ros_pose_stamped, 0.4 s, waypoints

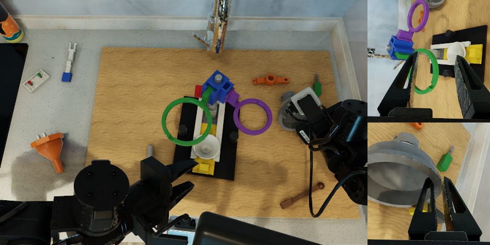R 536 -159 92, 81 12 -58, 51 -63 58, 8. L 283 80 231, 67 -57 -48, -64 -11 -76, 36. Camera 194 62 706, 34 10 -93, 27 -96 0
right_pose: {position: {x: 0.5364, y: -0.1586, z: 0.0919}, orientation: {x: 0.791, y: 0.402, z: 0.437, w: 0.147}}
right_gripper: {position: 0.0083}
left_pose: {position: {x: 0.2830, y: 0.0802, z: 0.2306}, orientation: {x: -0.551, y: 0.660, z: -0.504, w: 0.086}}
left_gripper: {position: 0.0358}

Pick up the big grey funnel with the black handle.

right_pose: {position: {x: 0.5293, y: -0.1494, z: 0.1538}, orientation: {x: 0.871, y: 0.246, z: 0.425, w: 0.031}}
right_gripper: {position: 0.0000}
left_pose: {position: {x: 0.2903, y: 0.0026, z: 0.2226}, orientation: {x: -0.547, y: 0.663, z: -0.504, w: 0.086}}
left_gripper: {position: 0.0366}
